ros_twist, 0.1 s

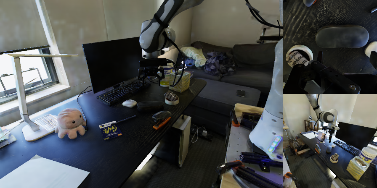R 565 -87 161, 0 -1 -100, 84 54 -1, 88. Camera 162 615 506, 51 -74 -44, -84 -54 -5

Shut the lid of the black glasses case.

finished: true
